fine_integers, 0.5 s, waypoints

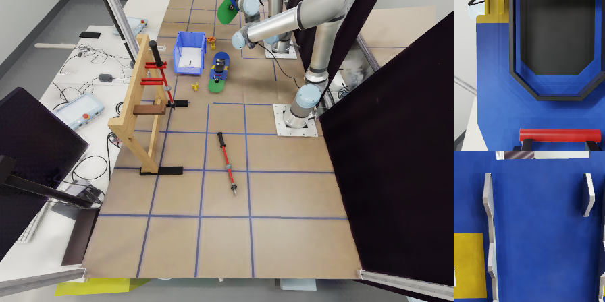R 348 -337 399, -21 92 32, 69 -10 71, 69. L 385 -253 372, 20 -93 -32, -68 10 -72, 35. Camera 453 1085 914, -2 -47 -88, -100 -1 3
34788,-33689,39890,-3659,-14480,-18677,6940,38476,-25309,37180,10375,-21010,16339,3509

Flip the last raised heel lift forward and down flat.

34822,-33679,39882,-3667,-14460,-18686,2985,37951,-27665,37387,9203,-20215,16505,3533
